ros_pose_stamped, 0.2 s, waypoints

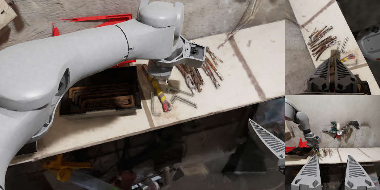R 342 -259 220, 94 1 -34, 1 -100 1, 119. L 602 -81 46, 24 -12 -96, -91 33 -27, 19. Camera 64 83 874, 51 -9 -86, -18 -98 0
right_pose: {position: {x: 0.3425, y: -0.2591, z: 0.2200}, orientation: {x: 0.819, y: 0.010, z: 0.574, w: 0.001}}
right_gripper: {position: 0.1187}
left_pose: {position: {x: 0.6023, y: -0.0806, z: 0.0464}, orientation: {x: -0.568, y: 0.812, z: -0.121, w: 0.063}}
left_gripper: {position: 0.0187}

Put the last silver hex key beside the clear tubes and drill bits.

left_pose: {position: {x: 0.5944, y: -0.0670, z: 0.1017}, orientation: {x: -0.571, y: 0.809, z: -0.123, w: 0.067}}
left_gripper: {position: 0.0491}
